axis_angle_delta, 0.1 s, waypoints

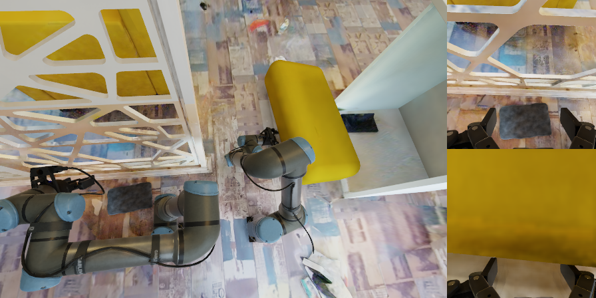R 535 -482 35, 10 -96 -25, -99 -13 9, 87. L 267 517 427, 50 -1 -87, 3 -100 3, 87. Camera 71 -1 1217, 33 -6 -94, -9 -100 4

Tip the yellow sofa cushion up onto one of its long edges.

right position: -0.1 -0.3 0.1; rotation: -0.03 0.01 -1.00 3.8; gripper: 8.7
left position: 0.0 0.0 -0.1; gripper: 8.8
